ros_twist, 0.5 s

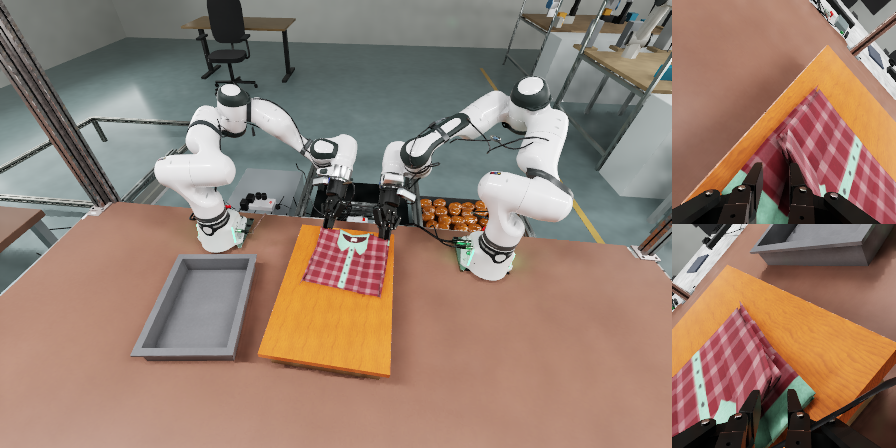R -18 -82 134, 79 -13 -60, -53 -64 -55, 26. L 22 128 143, 82 -6 -57, 37 -71 60, 26. Camera 825 57 937, -73 -9 -68, -13 99 0

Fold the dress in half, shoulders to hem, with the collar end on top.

right_twist: {linear: {x: -0.039, y: 0.006, z: 0.035}, angular: {x: 0.01, y: -0.01, z: 0.01}}
right_gripper: {position: 0.026}
left_twist: {linear: {x: -0.040, y: 0.003, z: 0.036}, angular: {x: 0.00, y: 0.00, z: 0.00}}
left_gripper: {position: 0.026}
